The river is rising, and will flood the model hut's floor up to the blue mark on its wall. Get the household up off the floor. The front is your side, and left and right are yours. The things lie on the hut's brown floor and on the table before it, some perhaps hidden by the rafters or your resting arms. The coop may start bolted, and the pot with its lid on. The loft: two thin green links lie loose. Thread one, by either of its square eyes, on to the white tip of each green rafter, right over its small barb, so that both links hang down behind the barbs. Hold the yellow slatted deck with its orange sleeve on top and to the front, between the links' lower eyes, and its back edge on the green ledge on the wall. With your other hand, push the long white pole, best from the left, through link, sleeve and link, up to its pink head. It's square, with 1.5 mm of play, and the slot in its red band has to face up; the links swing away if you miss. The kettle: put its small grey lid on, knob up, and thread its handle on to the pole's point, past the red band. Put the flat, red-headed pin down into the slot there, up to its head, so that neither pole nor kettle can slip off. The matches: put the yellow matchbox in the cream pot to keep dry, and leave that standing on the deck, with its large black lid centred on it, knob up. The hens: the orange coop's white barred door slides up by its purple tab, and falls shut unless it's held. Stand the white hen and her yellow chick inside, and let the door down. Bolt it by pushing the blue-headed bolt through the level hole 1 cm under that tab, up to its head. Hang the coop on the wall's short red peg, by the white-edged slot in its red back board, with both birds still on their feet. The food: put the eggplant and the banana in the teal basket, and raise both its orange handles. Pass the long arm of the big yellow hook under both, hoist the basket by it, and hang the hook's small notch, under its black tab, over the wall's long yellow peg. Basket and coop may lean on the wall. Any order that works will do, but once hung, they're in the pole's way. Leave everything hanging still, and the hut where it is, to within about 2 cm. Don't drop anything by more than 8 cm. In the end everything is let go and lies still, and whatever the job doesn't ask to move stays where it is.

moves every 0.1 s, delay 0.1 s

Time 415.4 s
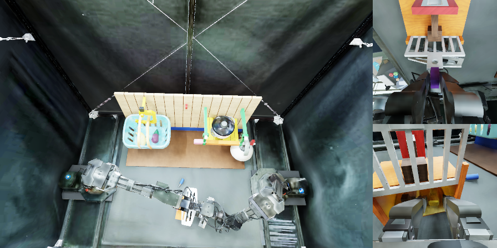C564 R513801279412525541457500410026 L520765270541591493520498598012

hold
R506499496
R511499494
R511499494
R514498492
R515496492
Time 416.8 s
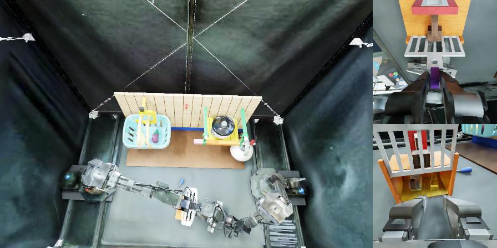C564 R523800274413526542457500410026 L520765270541591493520498598012

R512491494
R512491494
R511491495
R511492496
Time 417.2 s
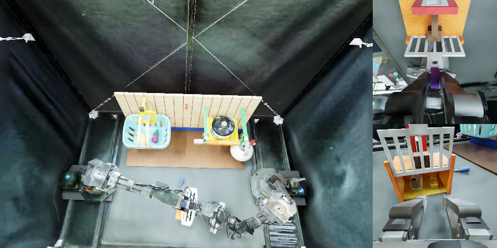C564 R527798273413526542456499410026 L520765270541591493520498598012

R510493495
R509494496
R508493496
R507493496
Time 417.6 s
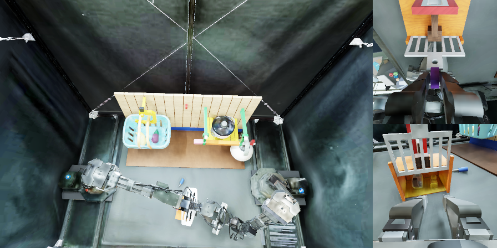C564 R529797272413526542456499410026 L520765270541591493520498598012

R507494496
R507495497
R507494497
R507494498
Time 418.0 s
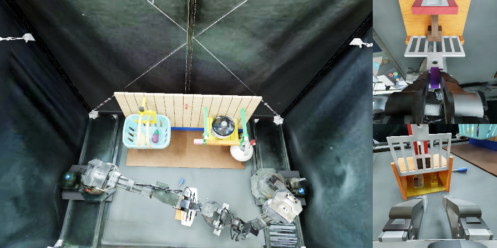C564 R531796271413526542456499410026 L520765270541591493520498598012

R507495497
R507495497
R507494497
R507494497
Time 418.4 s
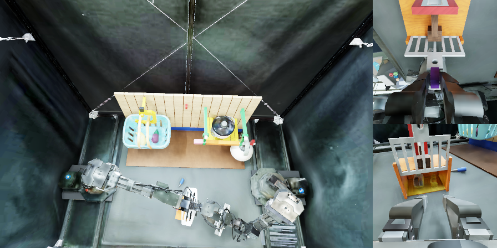C564 R532795270413526542456498410026 L520765270541591493520498598012

R507495497
R507495497
R506496498
R504496498
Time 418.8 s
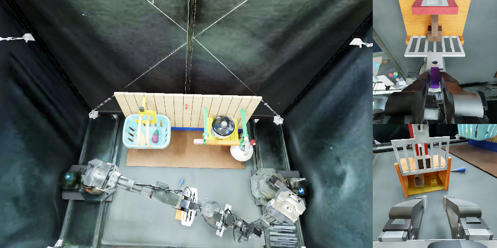C564 R533795270413526542456498410026 L520765270541591493520498598012

R503497499
R503497499
R503497498
R503497498
R502498499
hold
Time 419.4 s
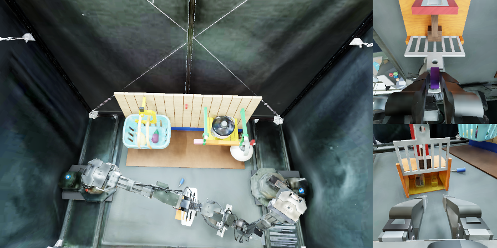C564 R534794269413525541457499410026 L520765270541591493520498598012

hold
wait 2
L499509500
L500518501
L500524500
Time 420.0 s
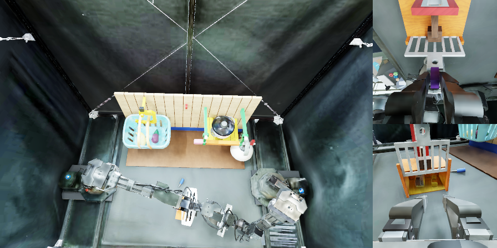C564 R534794269412525541457499410026 L520766270541591493520498598012

L500526500
L500521500
L500518501
L500518501
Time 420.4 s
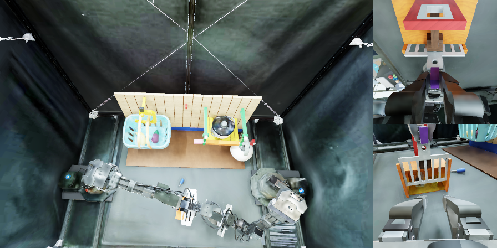C564 R534794269412525541457499410026 L520772270541591493520498598012

L500518501
L499516501
L499512501
L499512501
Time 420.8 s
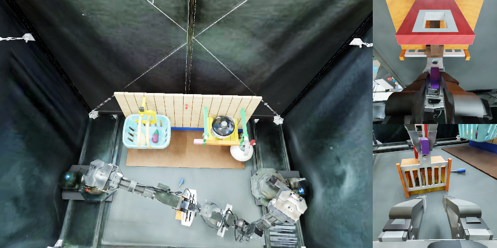C564 R534794269412525541457499410026 L521776270541591493520498598012

L499513500
L499513500
L499512501
L499510501
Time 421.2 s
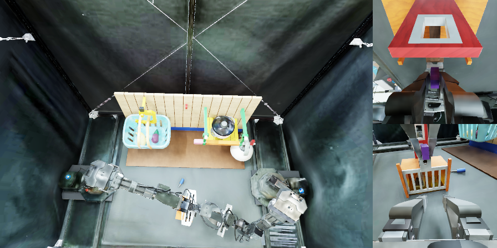C564 R534794269412525541457499410026 L521779270541591493520498598012

L499506500
L499506500
L499505501
L499505500
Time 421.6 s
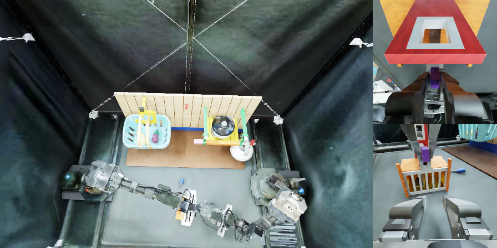C564 R534794269412525541457499410026 L521780270541591493520498598012

L498505500
L499503501
L499502501
hold
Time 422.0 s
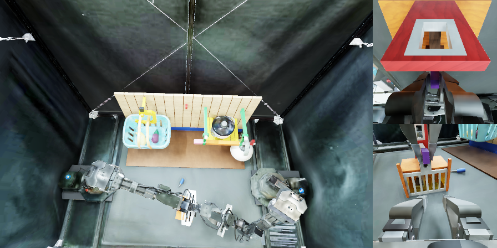C564 R534794269412525541457499410026 L521781270541591493520498598012

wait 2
L499501501500500500517
L499501500500500500517
L500500500499499500513
L501498499
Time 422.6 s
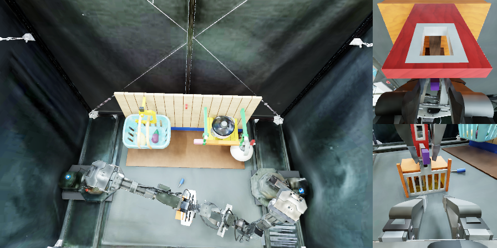C564 R534794269412525541457499410026 L520782270541591493520498598026

L501498500
L501498500
L502498500
L501475500
L501453501
L489443499
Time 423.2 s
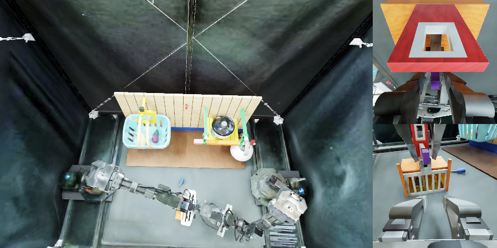C564 R534794269412525541457499410026 L520781270540592493520499598027

L476442497499500496500
L467455498500501496500
L461470498
L462480499
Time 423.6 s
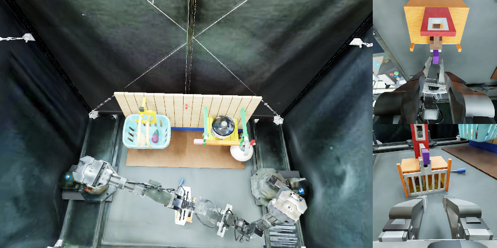C564 R534794269412525541457499410026 L512762271542590493519499598027

L461486501501502499500
L459489504502503499500
L462491504502503499500
L462494505502503499500
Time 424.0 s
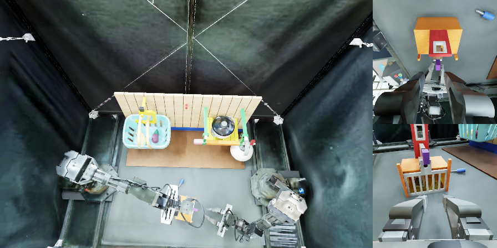C564 R534794269412525541457499410026 L500758272543590493520498598027

L460497506502503499500
L462499506502503499500
L462500506502503499500
L460502507501504500500
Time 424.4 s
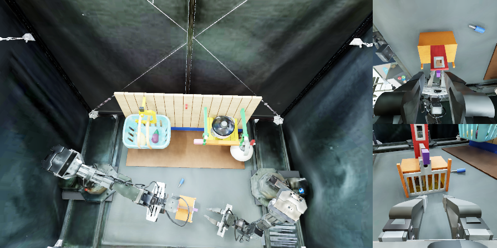C564 R534794269412525541457499410026 L485755275544589494524495597027

L462503506501504500500
L461505506501503500500
L461507505500503499500
L464507504
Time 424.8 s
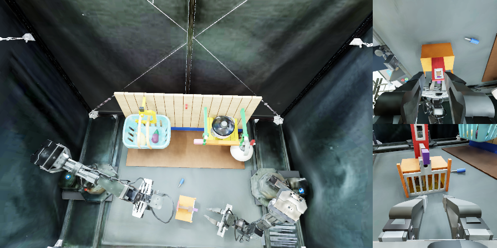C564 R534794269412525541457499410026 L472755278546589492526495596027

L477506503
L480508501500502501500
L481508501
L481508500500501501500
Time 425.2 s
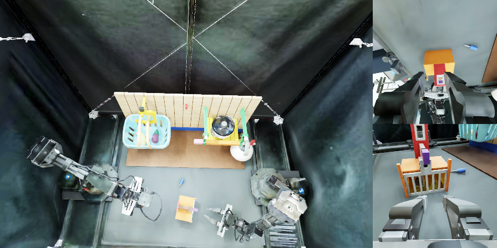C564 R534794269412525541457499410026 L463755279547588490527496596027

L483508500500501501500
L487507500
L489507500500501501500
L490507499
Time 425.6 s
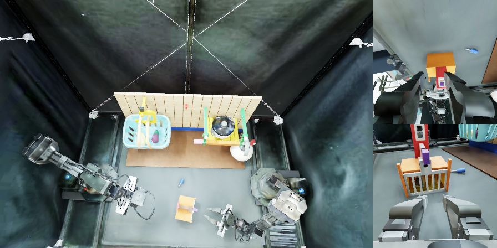C564 R534794269412525541457499410026 L457755280548587489528497596027

L491506498499500501500
L491507498
L492506498
L495507499
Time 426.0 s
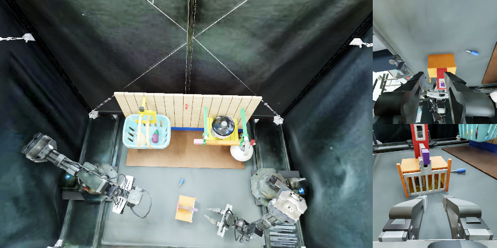C564 R534794269412525541457499410026 L454755280549586487527499596027

L498507499
L499507499
L499506499
L499507499
L499507499
L500505499
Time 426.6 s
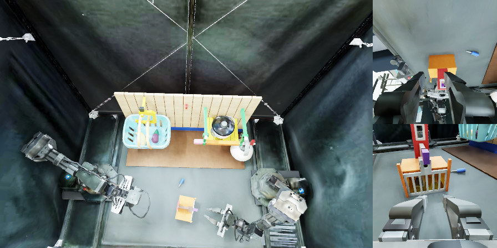C564 R534794269412525541457499410026 L453756280549586487527499596027

L500504500
L500502500
hold
hold
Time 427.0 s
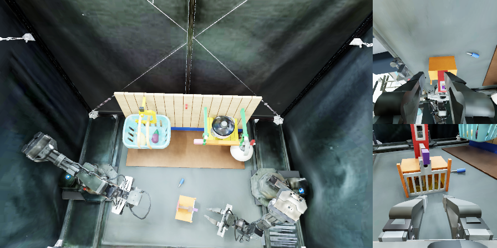C564 R534794269412525541457499410026 L453757280548587488528498596027

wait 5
R500500500500500500508
R500500500500500500508
R500499500500500500505
hold
hold
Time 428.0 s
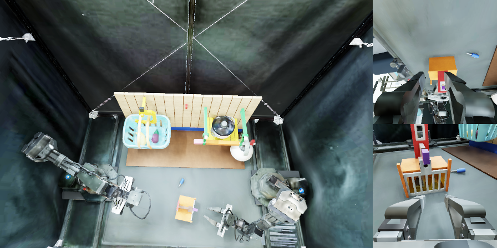C564 R534794269412525541457499410033 L453757280548587488528498596027

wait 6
R499500502
R497501507501501496500
R493500514501501492500
R491500523502501488500
R489498531502501486500
R489497534502500484500
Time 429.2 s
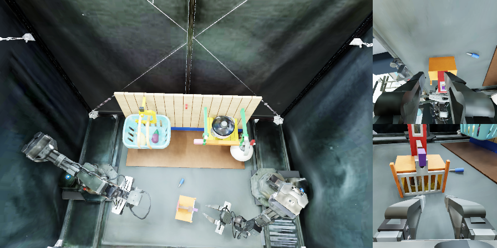C564 R532793274415534541458507409033 L453757280548587488528498596027

R489495535501498484500
R491492535501495485500
R492490534501493486500
R495488531501492488500
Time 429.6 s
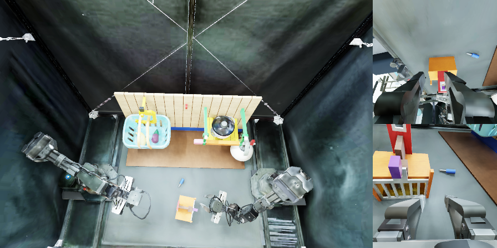C564 R529791286422549539465518408033 L453757280548587488528498596027

R497488528500492491500
R498487524500491493500
R499488520501492495500
R499490515501494497500
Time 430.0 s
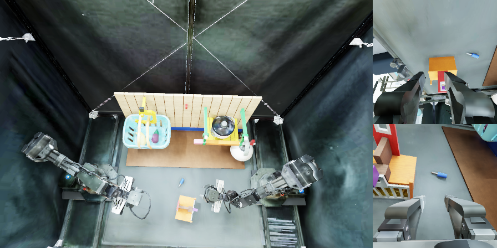C564 R529786295424557531478523405033 L453757280548587488528498596027

R500494509500496498500
R499499505
R499501502
R499501502
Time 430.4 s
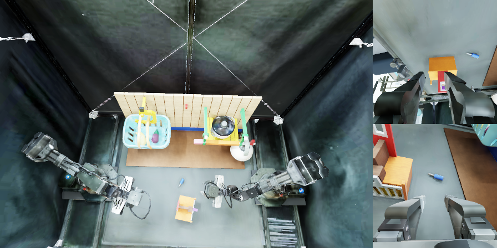C564 R529783298424559528484524404033 L453757280548587488528498596027

R498501502
R498501501
R498501502
hold
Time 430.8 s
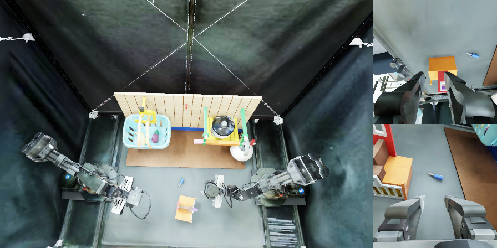C564 R529783298424559527484523404033 L453757280548587488528498596027

hold
hold
hold
R496501499500499499500
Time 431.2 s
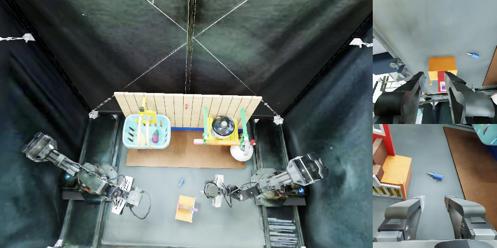C564 R529784299424559528483524404033 L453757280548587488528498596027

R489505500500496496500
R479509502498494493500
R470511505496491492500
R462509508494488493500
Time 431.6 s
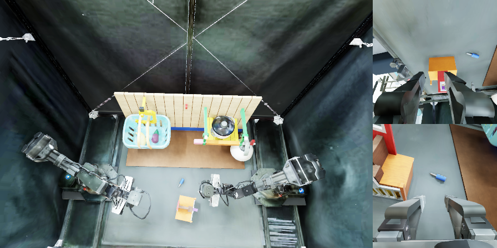C564 R524786299427564523491524403033 L453757280548587488528498596027

R458505511493487495500
R459501514493488498500
R466498512494490501500
R476496507495493502500
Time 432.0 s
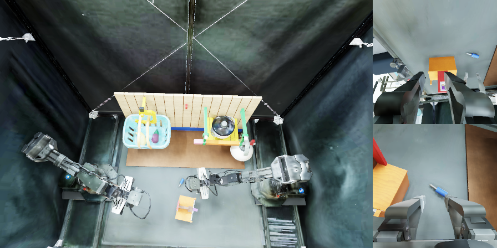C564 R510789305428569508508519402033 L453757280548587488528498596027

R487495502497496502500
R495496499
R497496498
R498496499
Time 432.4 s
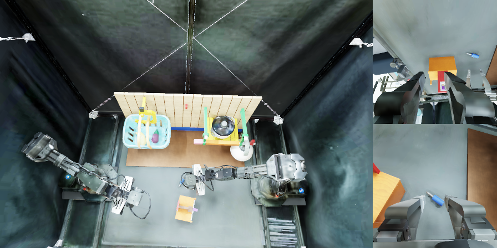C564 R506789306428569502512517402033 L453757280548587488528498596027

R498496499
R498496499
R498496499
R499497500
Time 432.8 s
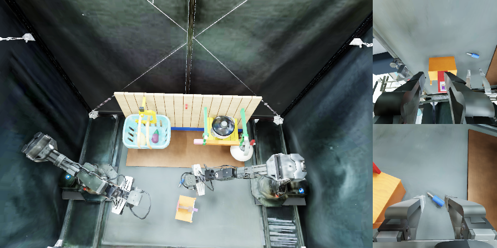C564 R506788306427569502513516402033 L453757280548587488528498596027

R499498499
R499498500
R499498500
hold
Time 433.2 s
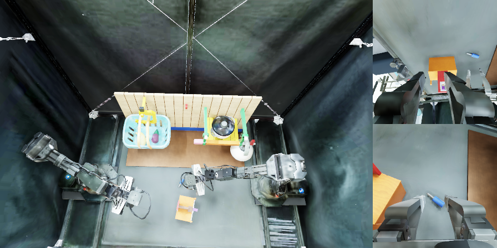C564 R506788306427569502513516402033 L453757280548587488528498596027

hold
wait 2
R498498499500499501500
R493497496500494501500
R486496492500489502500
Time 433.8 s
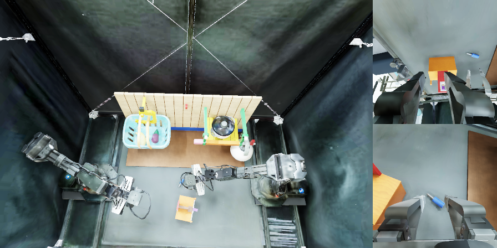C564 R505788306427568501514516402033 L453757280548587488528498596027

R481497490500483501500
R480501489500478499500
R483504490501474497500
R489509493502472495500
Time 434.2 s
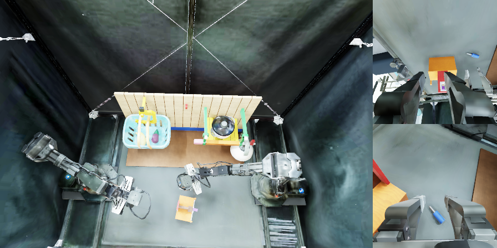C564 R498785303427566485535518408033 L453757280548587488528498596027

R496513497503472492500
R504517504504473489500
R511519512505475487500
R517522518505477485500
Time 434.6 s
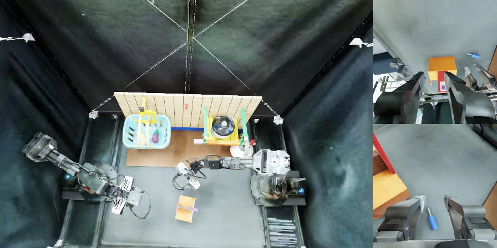C564 R496788303442573465565517426033 L453757280548587488528498596027

R520521522505481484500
R520519524505485485500
R518515521504489487500
R513511514503493491500
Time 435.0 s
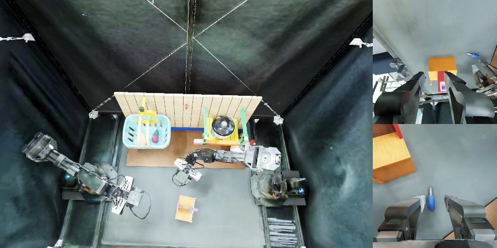C564 R502793310464584459583509444033 L453757280548587488528498596027

R507506506501497495500
R503504500
R502504499
R501504499
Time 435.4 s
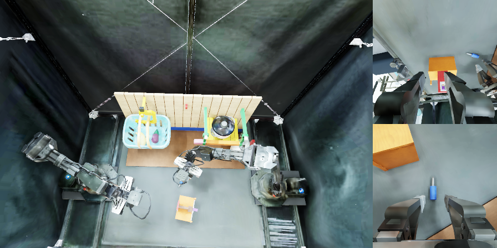C564 R504795313470586460586506449033 L453757280548587488528498596027

R501504499
R501503499
R502502498
hold
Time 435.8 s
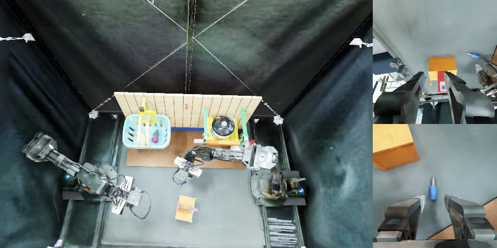C564 R504795313470587460586505448033 L453757280548587488528498596027

hold
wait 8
R500510499
R500527499500501500500
R500532500
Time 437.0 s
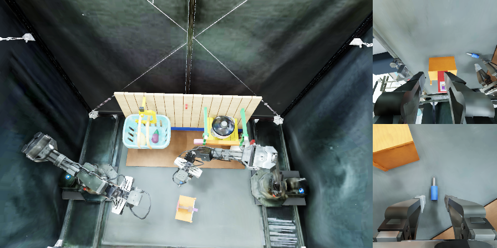C564 R504797313471586459585504447033 L453757280548587488528498596027

R500521500
R500508499
hold
hold
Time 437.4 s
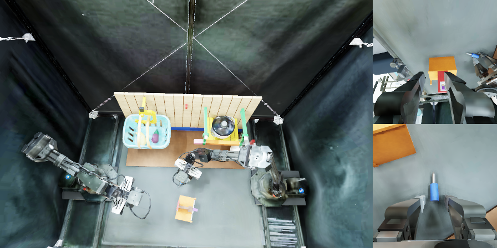C564 R504804313470586460584504446033 L453757280548587488528498596027

hold
R500500499500499501466
R500500500500500501466
R500500500500500500481
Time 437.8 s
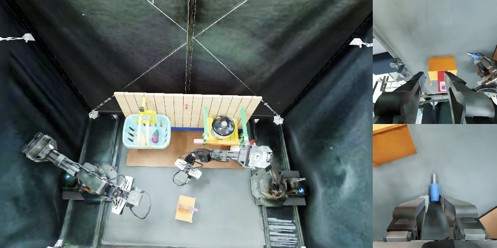C564 R504804313470586459585504447019 L453757280548587488528498596027

R500500500500500500488
R500500501500500500488
R500500500500500500488
R500493500
R500488500
R499487500
R498482501
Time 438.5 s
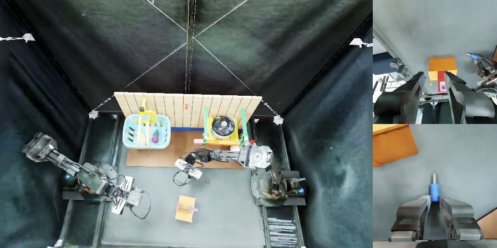C564 R505804312471586459585503447013 L453757280548587488528498596027

R496477501
R495478501
R493483502501500503490
R493487502501500503490
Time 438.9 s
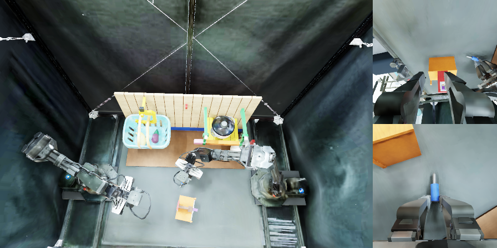C564 R506801312472587459585502447013 L453757280548587488528498596027

R493488502
R494488502
R494489502
R495491501
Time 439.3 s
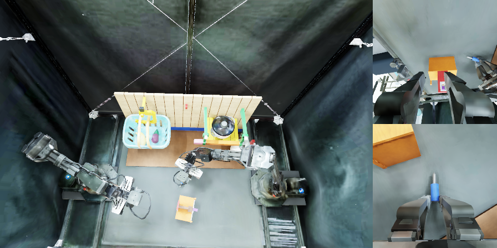C564 R505800312471587459585503447013 L453757280548587488528498596027

R496494501
R498497501
hold
hold
